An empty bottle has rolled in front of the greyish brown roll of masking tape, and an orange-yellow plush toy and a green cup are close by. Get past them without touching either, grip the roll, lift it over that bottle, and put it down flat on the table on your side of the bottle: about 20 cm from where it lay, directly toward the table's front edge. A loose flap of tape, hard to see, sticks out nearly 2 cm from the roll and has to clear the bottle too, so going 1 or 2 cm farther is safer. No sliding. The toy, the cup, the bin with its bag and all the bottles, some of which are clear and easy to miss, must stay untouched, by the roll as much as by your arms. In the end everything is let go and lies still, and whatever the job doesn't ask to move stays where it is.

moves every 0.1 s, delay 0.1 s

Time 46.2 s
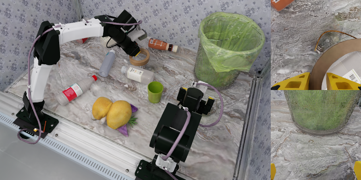C553 R569697394547539579586497450093 L499687450548584526551497414018

L481481469503497499490
L479482470503496499490
L473488464502496501490
L480487472503496500490
L481495474503496499490
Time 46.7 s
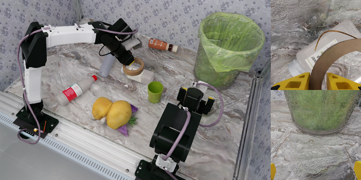C553 R569697394547539579586497450093 L492687434545586523551497414018

L480504474503496499490
L476512471502496500490
L483504479503496499490
L491507489504496497490
L494514496505495495490
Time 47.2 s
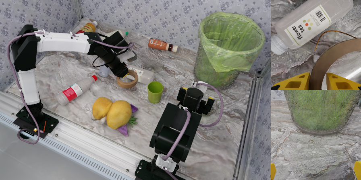C553 R569697394547539579586497450093 L486695423541589521551497414018

L492526496505496496490
L494519497505496497490
L499514501505497495490
L503513505506497494490
L500519505505497496490
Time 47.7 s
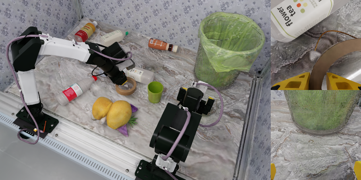C553 R569697394547539579586497450093 L484705421541588522552497414018

L498520503504497498490
L498520503503497499490
L497518503503497499490
L496517502503497500490
L495515502503497500490
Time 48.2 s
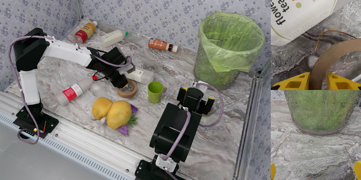C553 R569697394547539579586497450093 L485711422544587523552497414017

L495513502503497500490
L494513502503497501490
L494513501503497501490
L493514501502497501490
L493512500502497501490
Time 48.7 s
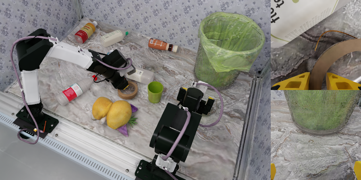C553 R569697394547539579586497450093 L486715422544586524552497415017

L493510500502497501490
L493507500502498501490
L493506500502498501490
L492507500502498502490
L492507500502498502490
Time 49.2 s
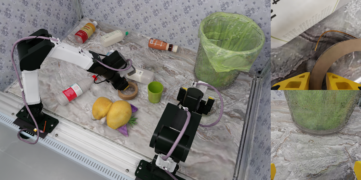C553 R569697394547539579586497450093 L486716422545586524552497415017

L493505500502498502490
L496501501
L498500501
L498500501
L498500500
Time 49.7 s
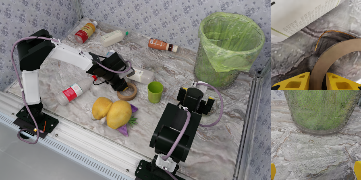C553 R569697394547539579586497450093 L484717422543586526553499415017

L498500500
L498500500
L498500500
L498500500
L498500500
L498500500
L498500500
L498500500500500500516
L498500500500500500516
L498500500500500500514
L501497501
L501497500
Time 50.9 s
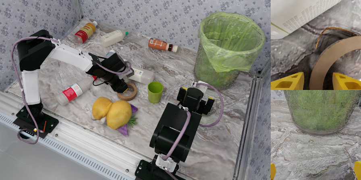C553 R569697394547539579586497450093 L484718422543586527554499416032

L501497500
L502487499
L503477498
L504459494
L508443493
L512431486502500496500
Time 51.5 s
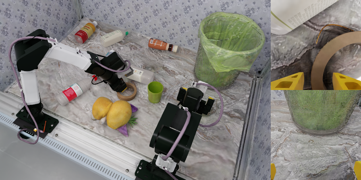C553 R569697394547539579586497450093 L483713421541587526554500416032

L511430478502500495500
L505436471502499496540
L503440469502499497540
L501459480501498498540
L500474491501498499522
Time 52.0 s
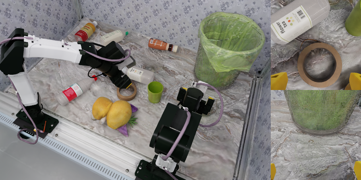C553 R569697394547539579586497450093 L487689412548583528552499414077

L498488500500497500511
L500492501
L502490502
L504489502
L504490502
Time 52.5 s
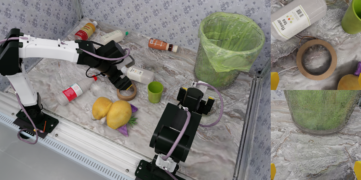C553 R569697394547539579586497450093 L486687410547584529553499415093

L504492502
L502496501
hold
hold
hold
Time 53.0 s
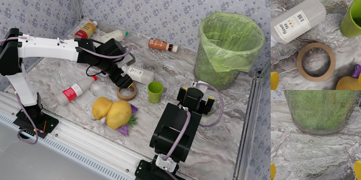C553 R569697394547539579586497450093 L487685410548583530554499416093

hold
hold
hold
hold
hold
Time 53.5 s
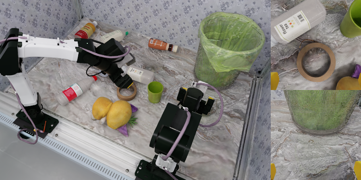C553 R569697394547539579586497450093 L487685410548583530554499416093

hold
hold
hold
hold
hold
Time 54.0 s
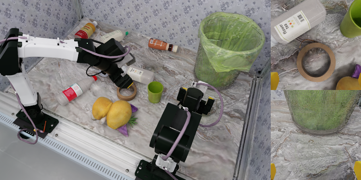C553 R569697394547539579586497450093 L487685410548583530554499416093

done
